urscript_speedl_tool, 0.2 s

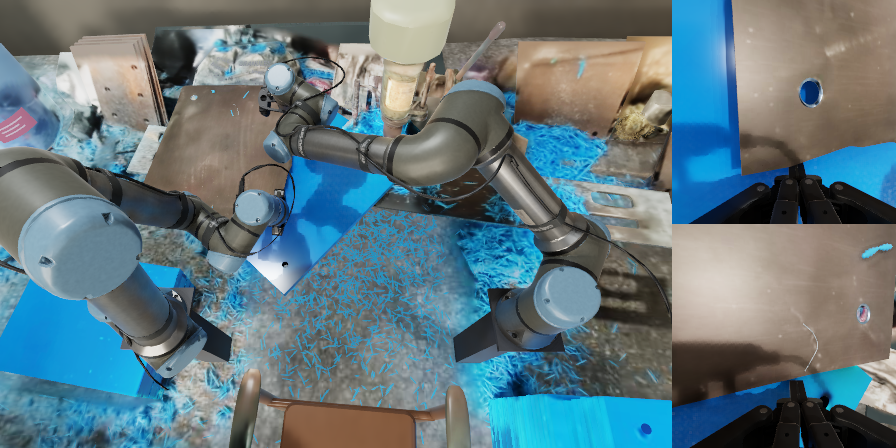R -141 962 873, 3 91 42, 8 -42 91, 0. L -174 971 525, 3 89 45, 7 -45 89, 1. Camera 1005, -2 89 45, 100 2 0

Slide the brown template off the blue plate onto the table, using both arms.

speedl(in_tool([0.007, -0.001, -0.001, 0.01, 0.02, -0.03]), a=5) # right
rq_move(255) # right
speedl(in_tool([0.004, 0.006, 0.000, -0.04, 0.03, -0.04]), a=5) # left
rq_move(255) # left
